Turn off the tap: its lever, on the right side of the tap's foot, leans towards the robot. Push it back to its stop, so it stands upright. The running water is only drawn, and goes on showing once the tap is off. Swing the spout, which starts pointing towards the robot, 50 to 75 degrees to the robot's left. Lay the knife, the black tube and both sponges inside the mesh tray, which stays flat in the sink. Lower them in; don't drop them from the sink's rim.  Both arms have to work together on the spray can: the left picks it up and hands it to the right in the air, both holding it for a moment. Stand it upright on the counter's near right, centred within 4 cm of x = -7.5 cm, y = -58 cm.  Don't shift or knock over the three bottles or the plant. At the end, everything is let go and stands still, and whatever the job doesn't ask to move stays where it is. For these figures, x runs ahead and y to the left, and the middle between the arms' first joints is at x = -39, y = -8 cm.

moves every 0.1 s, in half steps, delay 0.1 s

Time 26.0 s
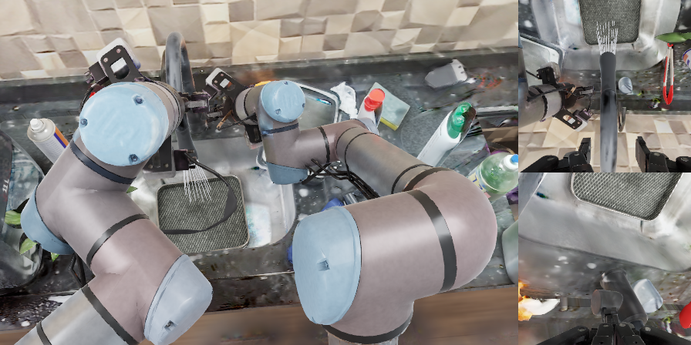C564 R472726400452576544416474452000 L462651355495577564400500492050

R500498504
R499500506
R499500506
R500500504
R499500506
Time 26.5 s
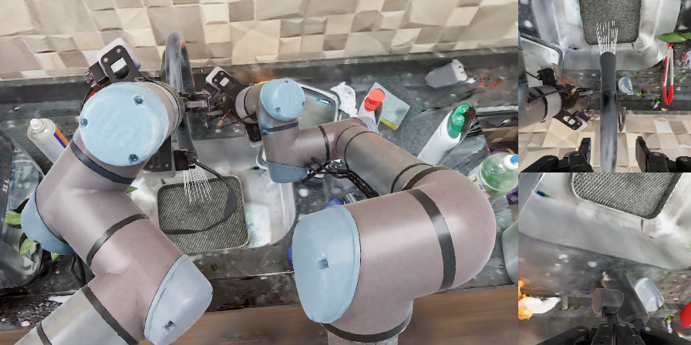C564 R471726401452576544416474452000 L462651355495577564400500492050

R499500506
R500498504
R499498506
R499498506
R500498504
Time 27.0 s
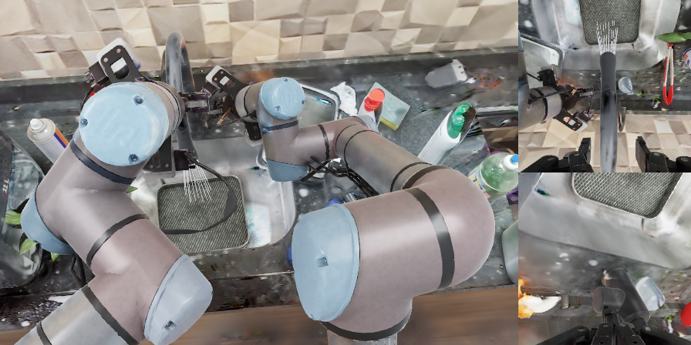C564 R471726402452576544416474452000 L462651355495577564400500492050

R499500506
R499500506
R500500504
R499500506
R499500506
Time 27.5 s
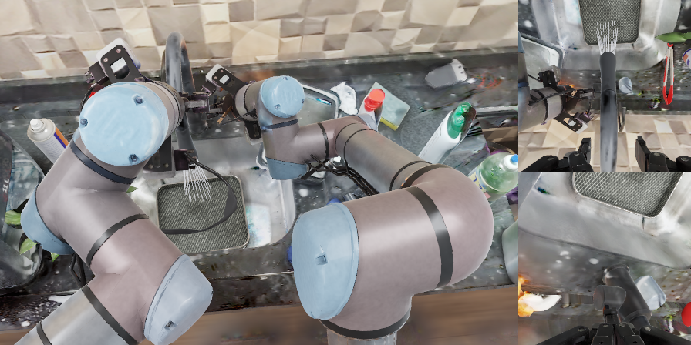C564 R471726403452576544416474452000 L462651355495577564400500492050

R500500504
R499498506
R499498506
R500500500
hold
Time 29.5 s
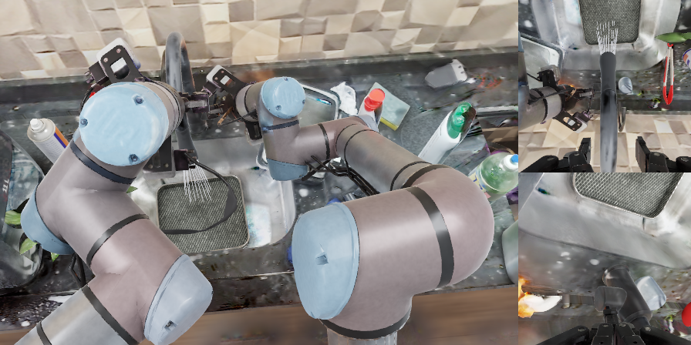C564 R472726402452575544416474452000 L462651355495577564400500492050

R532492449498500500540 L497542534
R570492412494502498540 L495566554
R600494384490504495540 L494586568
R633502371481508492540 L482592573500508500500
R658510365473512490540 L470592574500518500500
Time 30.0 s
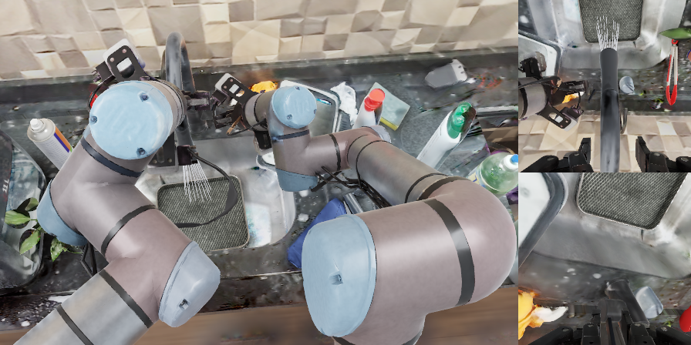C564 R481725392453577543415474454039 L461659362495577564400500492050

R672518364469514487540 L445570558500538500500
R680522363467516487540 L424548542500554500500
R682522361467516487540 L417528529502560500500
R682522359467516487529 L420514519502560500500
R681522357469516487515 L424506518502558500500
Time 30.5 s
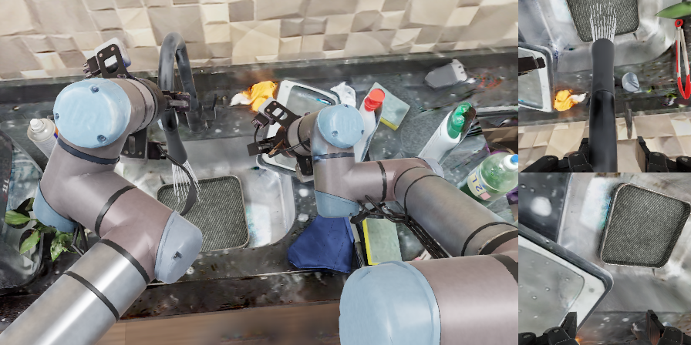C564 R507728371461586533410473465079 L452667369510577563401500515050

R681520355469516487508 L428502518502556500500
R681520355469518487500 L428502524502558500500
R681520355467518487500 L427498530502560500500
R679518354465518487500 L431498532502558500500
R679518354463520487500 L435498533502554500500
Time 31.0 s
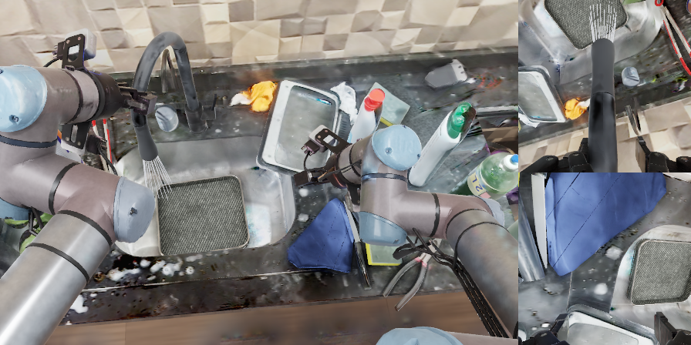C564 R535730350470593521406475478087 L442668373528577558410500544050

R679516354459520487500 L439498537500554500500
R679514354457520486500 L439498539500554500500
R662510367457518486500 L440498549500558500500
R644508382461518489500 L437498555500562498500
R602506414471512492500 L433490557500564498500
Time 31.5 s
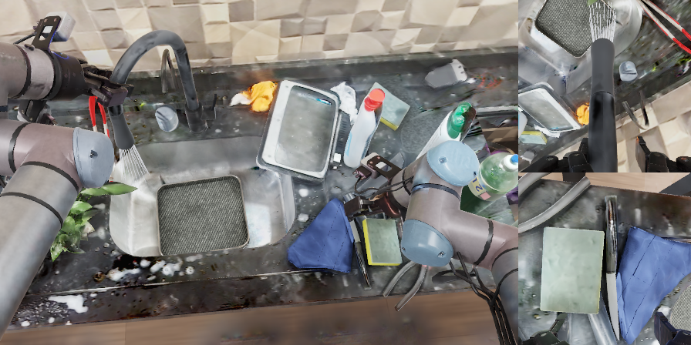C564 R561732330478598504403479493087 L433667379543577547427500568050

R565504443480508494500 L429482554500564498500
R535502467488504497500 L424456522500544498500
R517502483494502499500 L420434491500524498500
R507500493 L416444471487500509500
R504500496 L413460461472482518500
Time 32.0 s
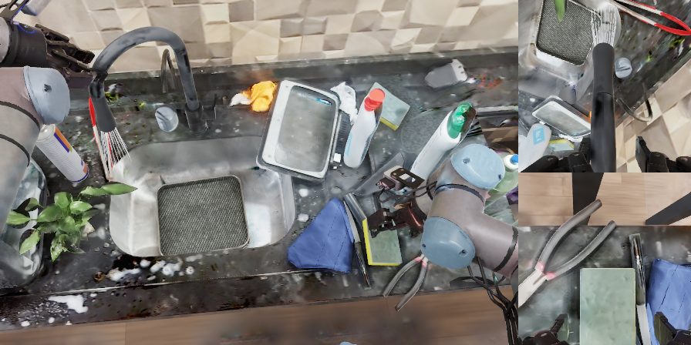C564 R569733323481598496402481498087 L422663383553577535445501584050

L405494462455468530500
L398526467440456541500
L394556471430450548500
L394578477425448552500
L395594479423446554500
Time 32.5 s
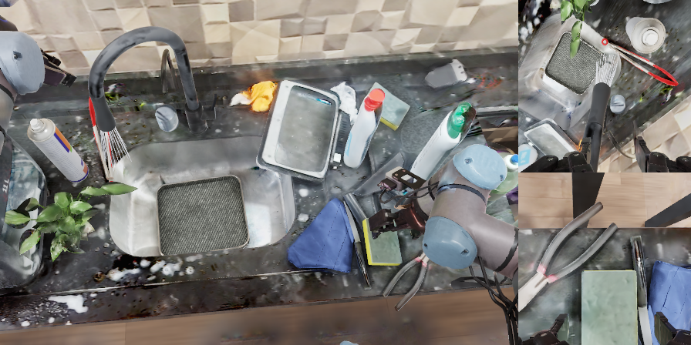C564 R570733322480598496402480498087 L407665378532593519429510569050

L397602483423446556500
L401610486423444558500
L403616488423444560500
L411612488427448556500
L418606491431452552500
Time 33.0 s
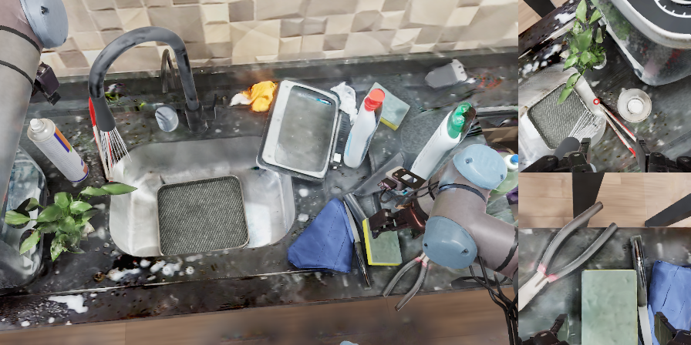C564 R570733322480598496402480498087 L392681376503599485409509541050

L440578493450466540500
L460552495468478525500
L478530496483488515500
L490514497491494507500
L496506500496498504500
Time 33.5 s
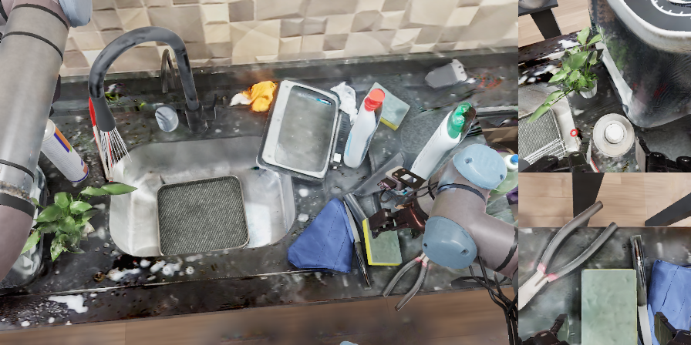C564 R570733323480598496402480498087 L385691376491593464403501526050

hold
hold
hold
hold
hold
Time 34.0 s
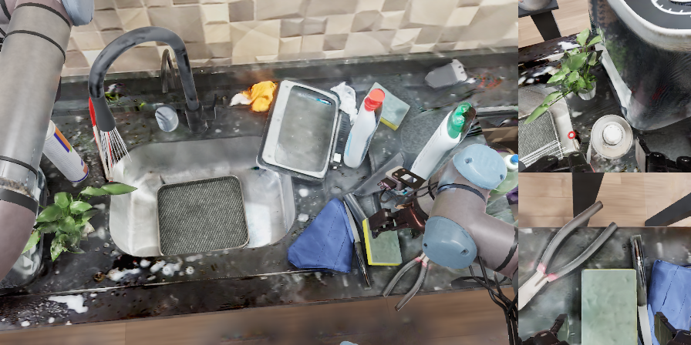C564 R570733323480598496402480498087 L384691376490592463403500526050

hold
R498508500
R498514502
R496522502
R496526504
R496528504
R496530504
R496530502
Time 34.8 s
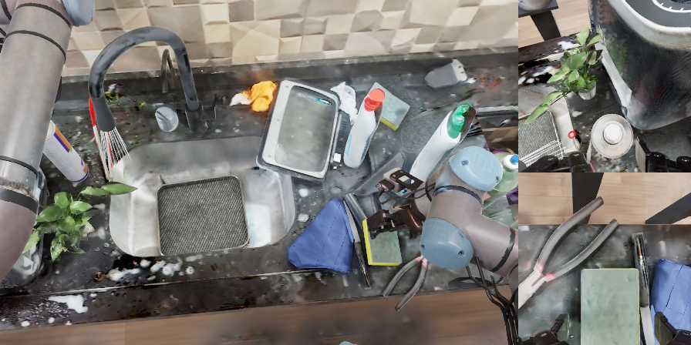C564 R569736323480598496402480498087 L385691376490593463403500526050

R494530501
R494530499
R494530499
R494530499
R494530499
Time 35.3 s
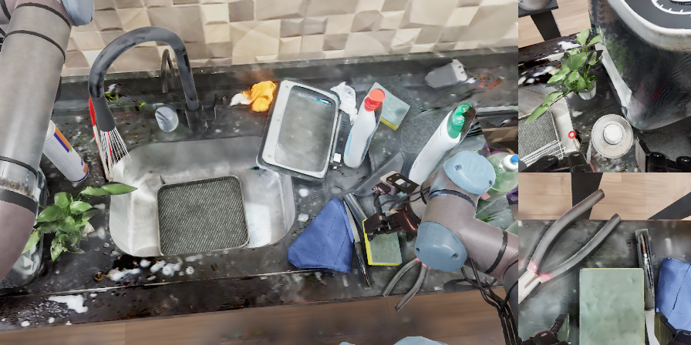C564 R568740323480598496402480498087 L385691376490593463403500526050

R492528499
R492528499
R494522499
R496516500
R498510500
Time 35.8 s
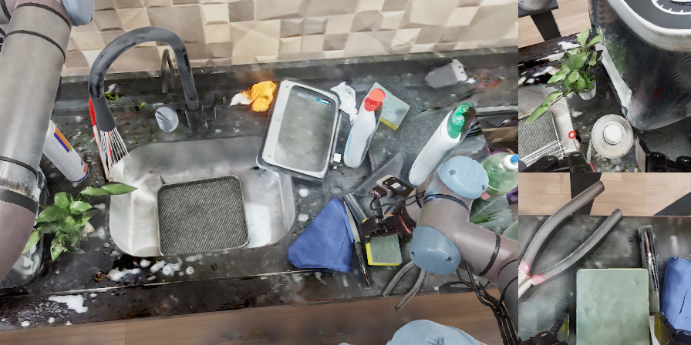C564 R568744323480598496402480498087 L385691376490593463403500526050

R498506500
hold
hold
hold
hold
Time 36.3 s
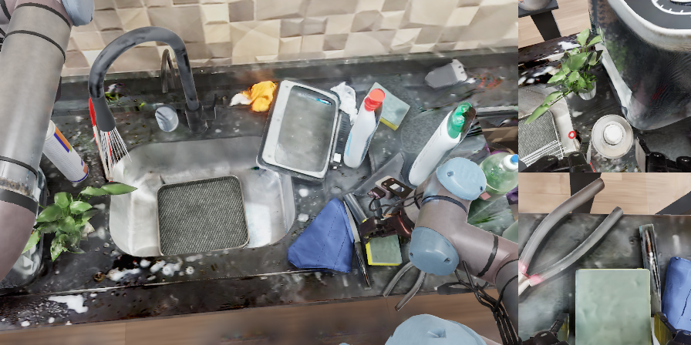C564 R567745323480598496402480498087 L385691376490593463403500526050

hold
R500498500500500500460
R500498500500500500460
R500496500500500500460
hold
R500496500500500500460
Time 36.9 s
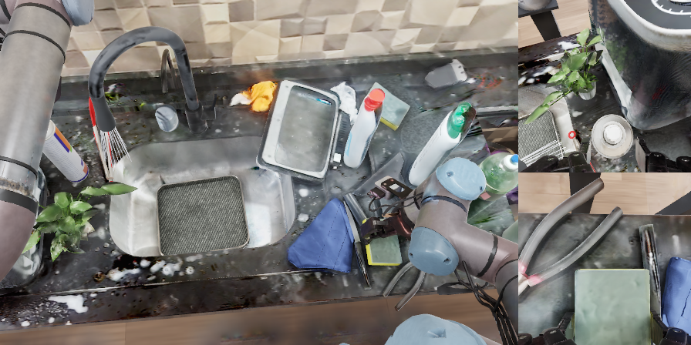C564 R567745323480598496402480498063 L385691376490593463403500526050

R502496500500500500460
R496482504500500500460
R492468505500500500460
R485448509
R479434510
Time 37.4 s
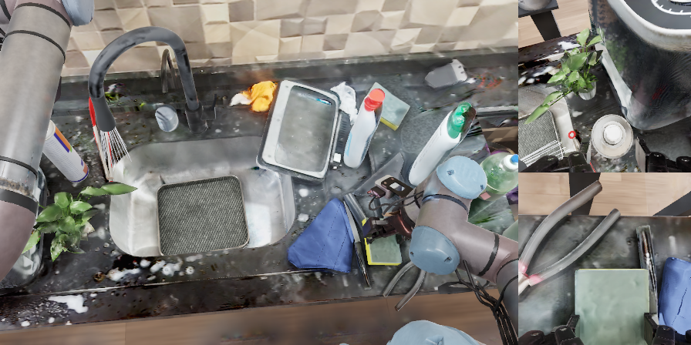C564 R567743323480598496402480498063 L385691376490593463403500526050

R477426510
R475420510
R481438508
R486458505
R492476503
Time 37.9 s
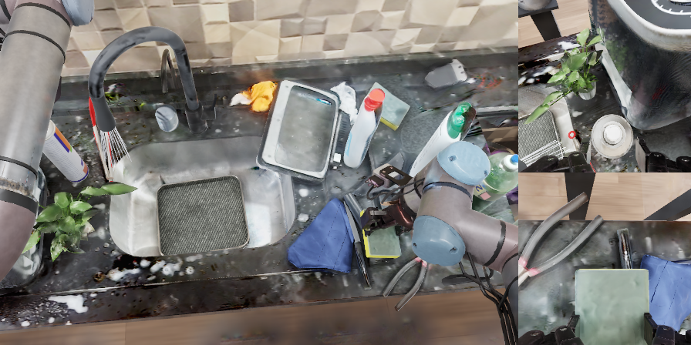C564 R564732325480598496402480498063 L385691376490593463403500526050

R496488502
R498494502
hold
hold
hold
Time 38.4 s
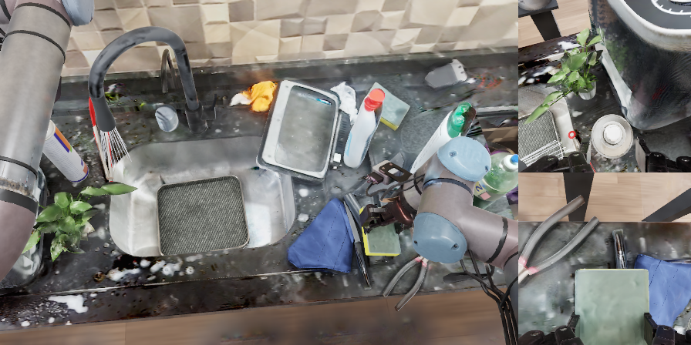C564 R563731325480598496402480498063 L385691376490593463403500526050

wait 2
R479488506500500498490
R457476512500498496490
R405478528501496492490
R364484543501494490490
R327498554503494488490
R304508562503494486490
R292522563503494484490
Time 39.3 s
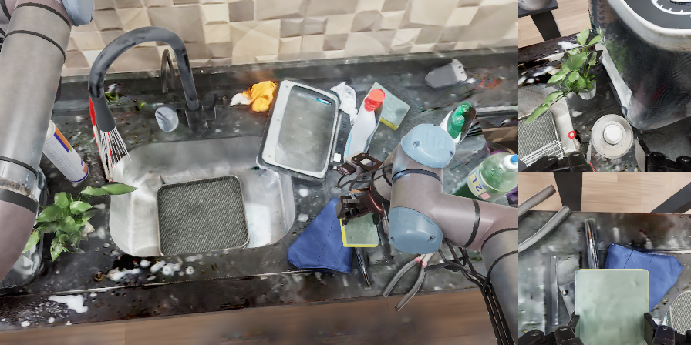C564 R545728331485599496401485496063 L385691376490593463403500526050

R286534562503492484490
R286552560503492486490
R286568558503492488490
R293584557505492488490
R295598555505492488490
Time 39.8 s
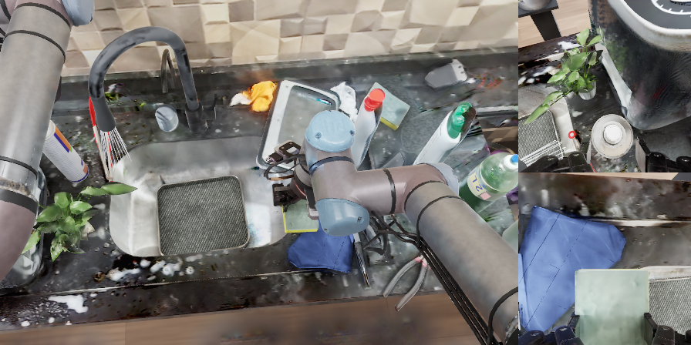C564 R514735340492600497401492491063 L385691376490593463403500526050

R301606554505492488490
R303612554505492490490
R305616556505492490490
R306616558503494492490
R308618560503494492490
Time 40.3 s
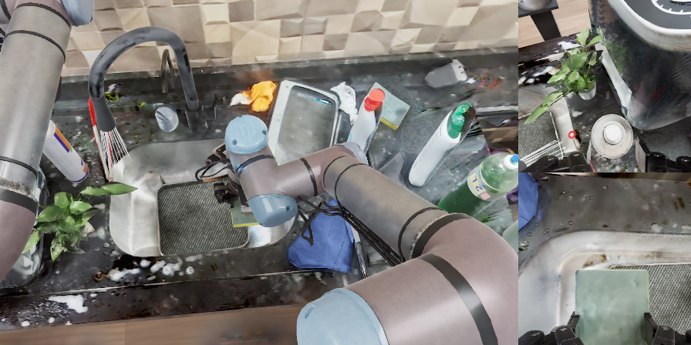C564 R484750349498600499401498487063 L385691376490593463403500526050

R310618562503494492490
R310620564501496492490
R312620566501496492490
R335622558501496494490
R357624550501496494490
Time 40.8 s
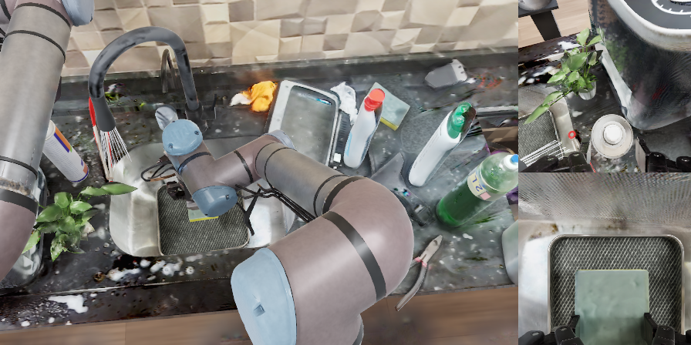C564 R455767359501600500401501485063 L385691376490593463403500526050

R399630536
R434636523
R463622511
R481606506
R492586503
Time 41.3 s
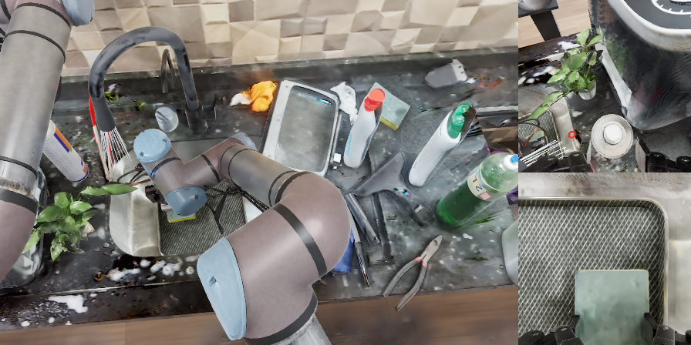C564 R443786364503600500401503483063 L385691376490593463403500526050

R498572502
R500550500
R502534500
R502520500
R502512500
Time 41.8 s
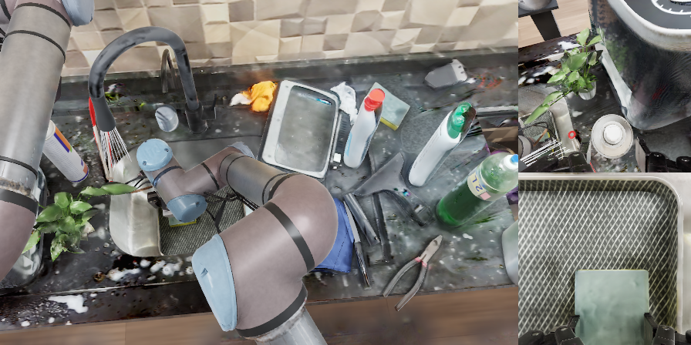C564 R442794364503600500401503483064 L385691376490593463403500526050

R502506500
hold
hold
hold
hold
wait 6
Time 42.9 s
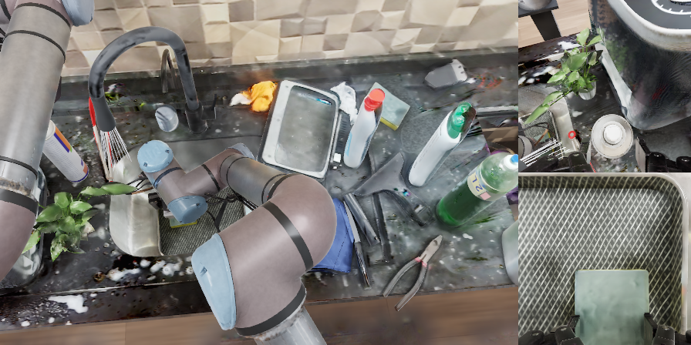C564 R443795364503600500401503483064 L385691376490593463403500526050

hold
hold
hold
R498500500500500500516
R498500500500500500516
R498498500500500500516
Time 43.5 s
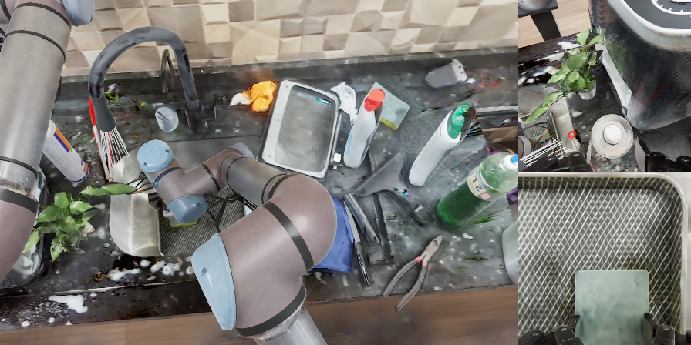C564 R443795364503600500401503483064 L385691376490593463403500526050

R498496500500500500516
R498476500500500500516
R498456500
R498422500
R498398498
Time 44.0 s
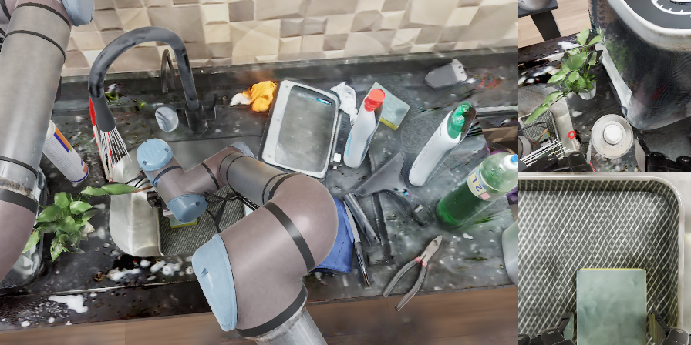C564 R443791364503600500401503483079 L385691376490593463403500526050

R526374482
R553356464
R593360442
R625368424
R646378410500502500500
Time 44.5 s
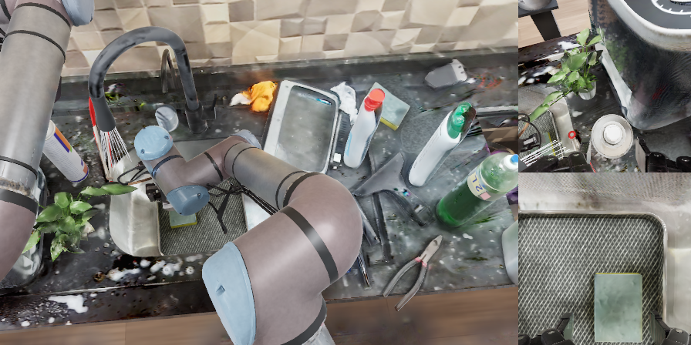C564 R450772359503600500401503483079 L385691376490593463403500526050

R659386405
R665392399
R667394398
R669398398
R671400398500502500500
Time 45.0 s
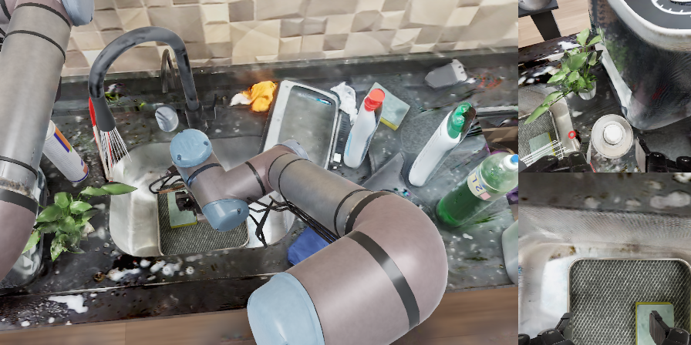C564 R474755345503600500401503484079 L385691376490593463403500526050

R675408398
R679414399
R685424399498502500500
R689434399
R695444402496502500500
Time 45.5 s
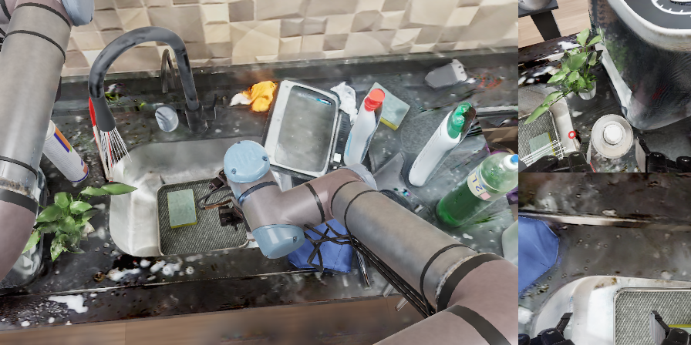C564 R501741330503600500401503485079 L385691376490593463403500526050

R697454402
R699462404496500502500
R701466406
R699472406494500501500
R697474404494500503500
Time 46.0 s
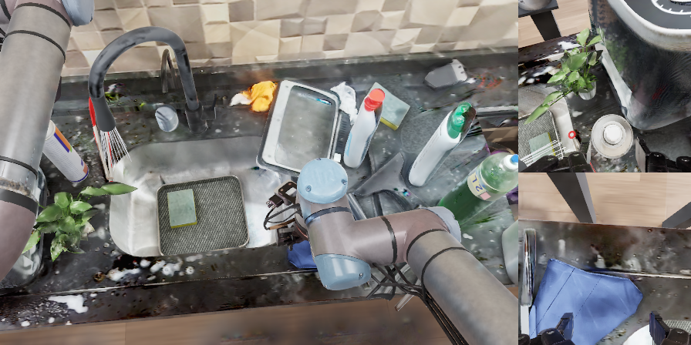C564 R531734316503600498401503485079 L385691376490593463403500526050

R674480410494500505500
R654484417494498505500
R608490439494498505500
R568496460
R536498477
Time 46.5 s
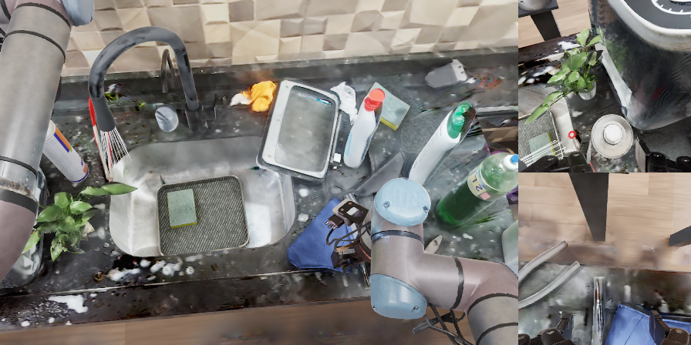C564 R554731305501600495401500485079 L385691376490593463403500526050

R517500489
R508500495
R504500498
R500502498
R500502500
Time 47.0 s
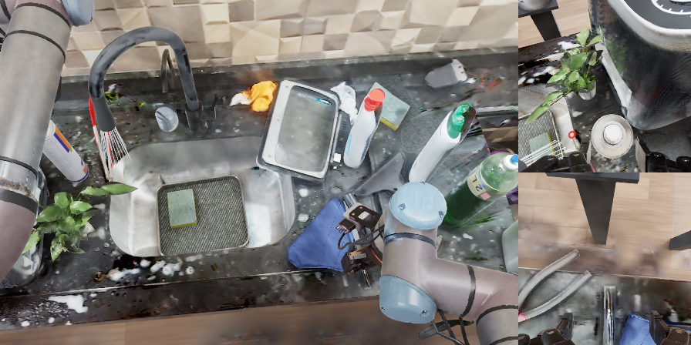C564 R557731303500600494401499484079 L385691376490593463403500526050

hold
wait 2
R498506500502502500460
R498514500502502500460
R498520498500502500460
R500526498
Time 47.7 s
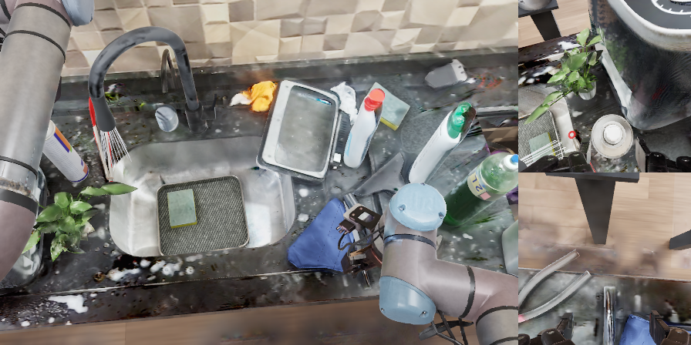C564 R557732303500600494401499485069 L385691376490593463403500526050

R500528496500500500460
R500530496500500500473
R500530496500500500487
R500530496500500500489
R500530498500500500495
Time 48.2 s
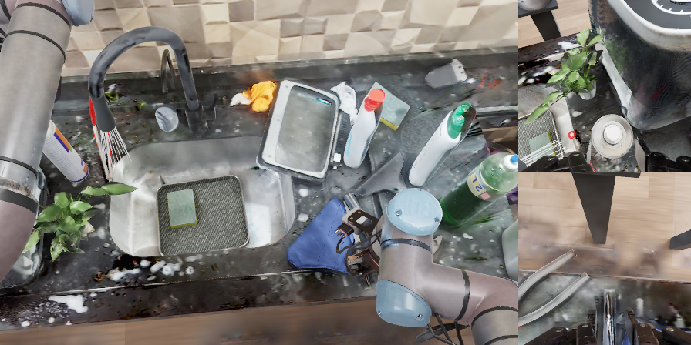C564 R556736303500600494401499485029 L385691376490593463403500526050

R500530498
R500530498
R500530498
R500530498
R500530498
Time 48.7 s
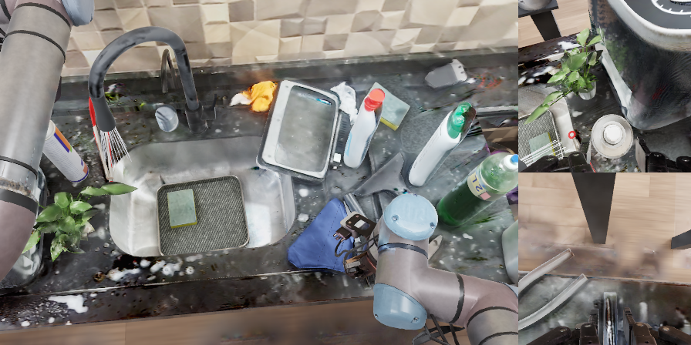C564 R556741302500600494401499485028 L385691376490593463403500526050

R500528498
R500528498
R500522498
R502514500
R502508500
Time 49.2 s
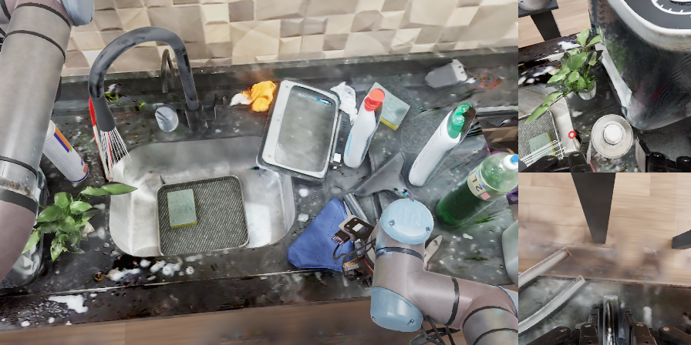C564 R556745302500600494401499485028 L385691376490593463403500526050

R502504500
hold
hold
hold
hold
R500500500500500500472
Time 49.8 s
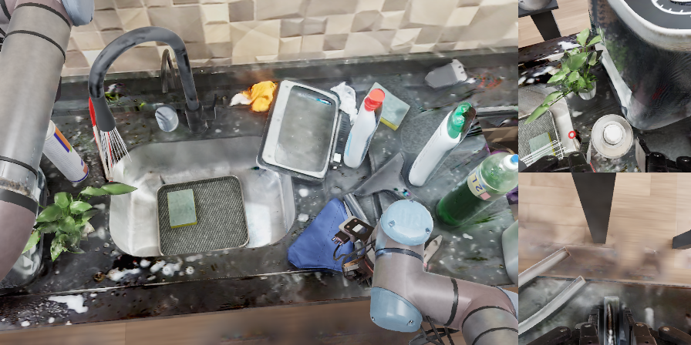C564 R556745302500600494401499485028 L385691376490593463403500526050

R500498500500500500472
R500498500500500500472
hold
R500496500500500500481
R500496500500500500484
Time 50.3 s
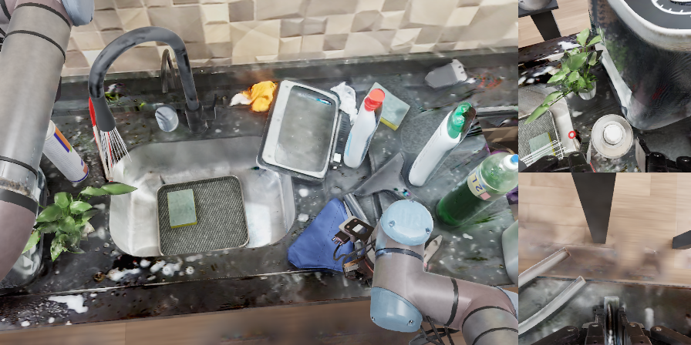C564 R556745302500600494401499485016 L385691376490593463403500526050

R494482503500500500484
R490468505500500500484
R483450509
R479436510
R475426510
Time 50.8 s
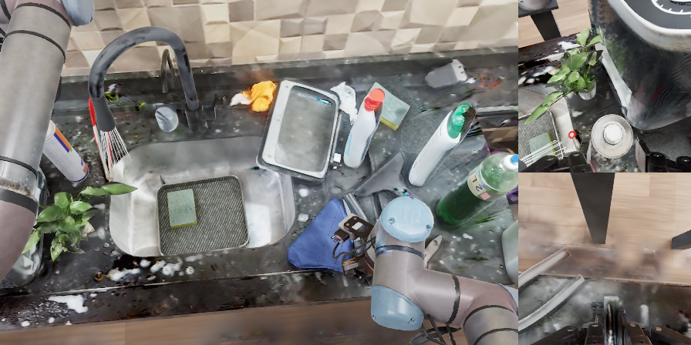C564 R555741303500600494401499485016 L385691376490593463403500526050

R475422510
R479440508
R486458505
R492476503
R496488502
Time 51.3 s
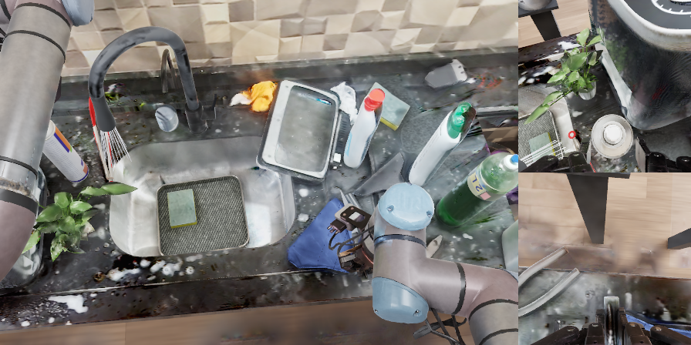C564 R552732304500600494401499485016 L385691376490593463403500526050

R498494502
hold
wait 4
R483488507498494500490
R467474513496488500490
R425478530492472501490
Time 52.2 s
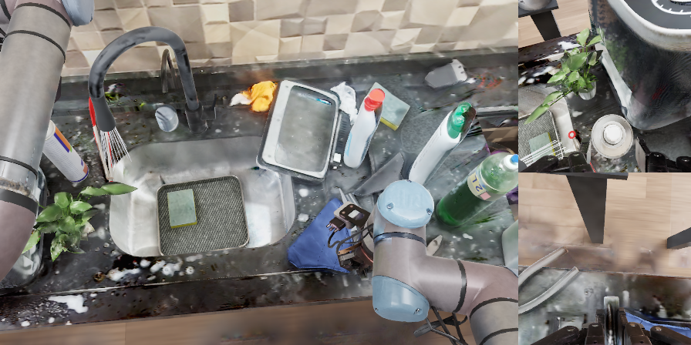C564 R551730304500600494401499484016 L385691376490593463403500526050

R390484545488460503490
R358504560484446503490
R336520568482436502490
R327544576484424503490
R323564579486412505490
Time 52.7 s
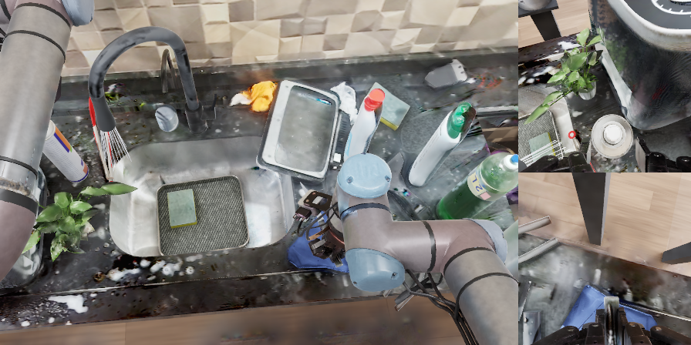C564 R533730313501599487408496460016 L385691376490593463403500526050

R323582581486406505490
R322596583487402507490
R328608584487398507490
R334618584487396507490
R344632583489396511490
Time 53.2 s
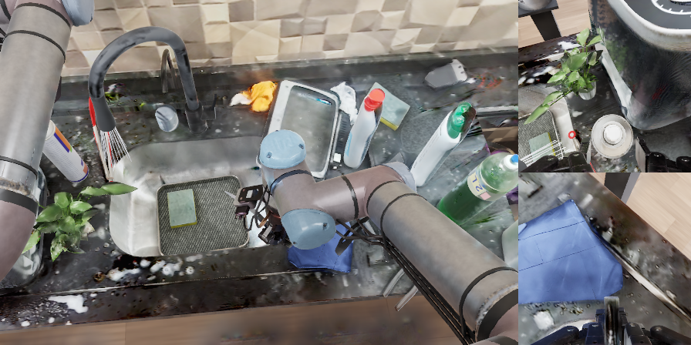C564 R507742325506598481439489422016 L385691376490593463403500526050

R354644584489396515490
R369656581488396519490
R381664580488396521490
R406662566488412519490
R425658552491426515490
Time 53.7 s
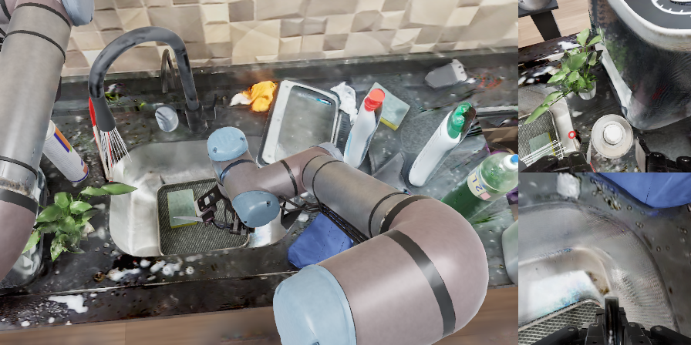C564 R486764338508598479489480403016 L385691376490593463403500526050

R451650532493450511490
R473644516495470508490
R486622505498484504490
R494602499500492502490
R498580498
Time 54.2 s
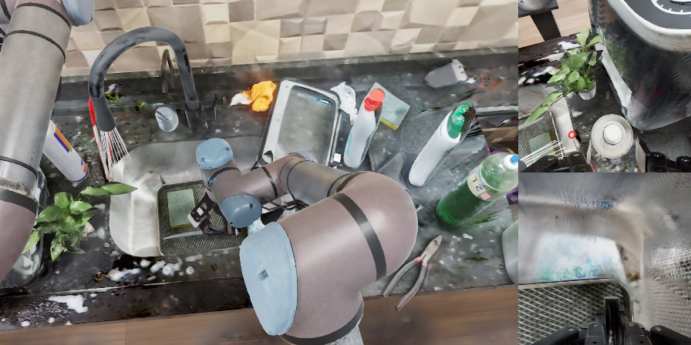C564 R480785342508597478510478403016 L385691376490593463403500526050

R500566496
R502546496
R502530498
R502518498
R502510498
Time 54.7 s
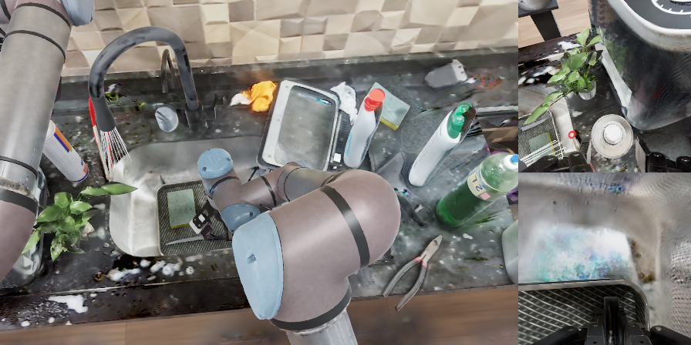C564 R480793342508597479511478403016 L385691376490593463403500526050

R502506498
R502504498
hold
hold
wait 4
R500498500500500500514
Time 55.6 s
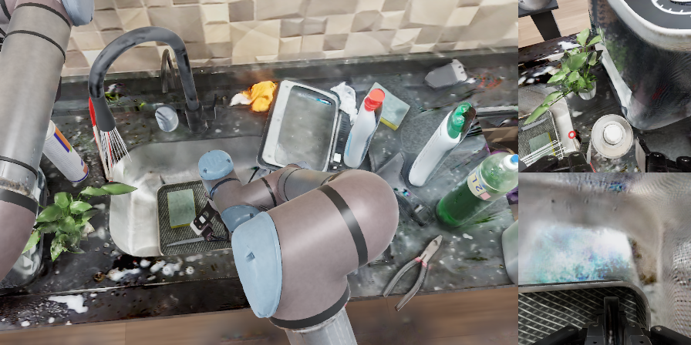C564 R481794341508597479511478403016 L385691376490593463403500526050

R500498500500500500511
R500496500500500500511
R500494502500500500511
R498474504500500500509
R498454506
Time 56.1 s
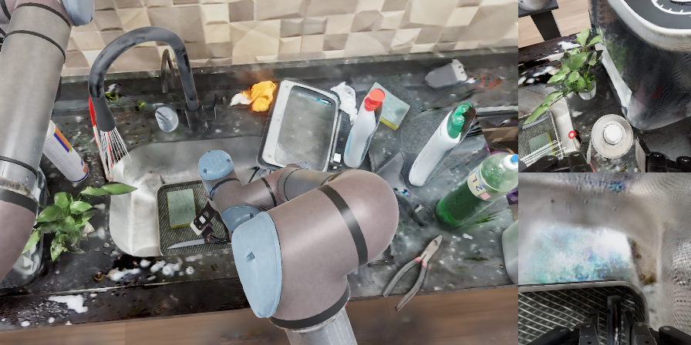C564 R481793341508597478511478403027 L385691376490593463403500526050

R495420510
R495392514
R514358505502510500500
R534330497504520498500
R566318479506534499500
